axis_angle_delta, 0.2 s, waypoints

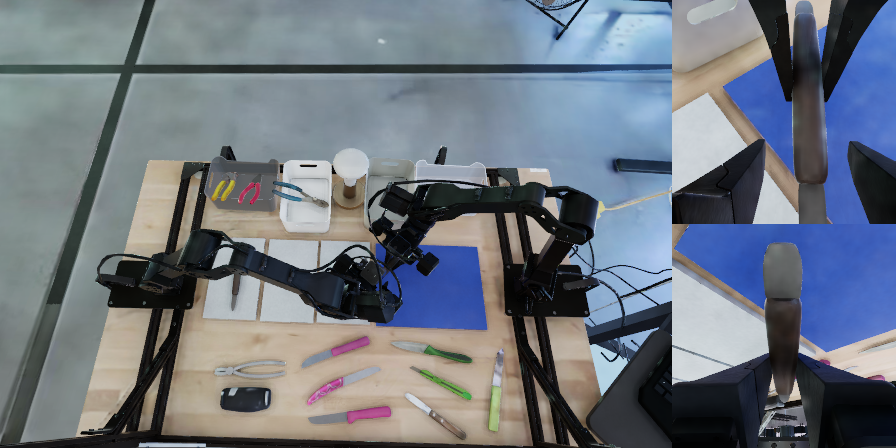R 45 -105 80, -42 37 -83, -67 -75 1, 19. L 9 -71 85, 56 -49 -67, -66 -75 0, 44. Camera -290 25 1024, 43 1 -90, 2 -100 0

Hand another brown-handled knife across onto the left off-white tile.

right position: 0.0 0.0 0.0; rotation: 0.90 0.04 0.43 0.1; gripper: 0.0
left position: 0.0 -0.1 0.0; gripper: 0.0
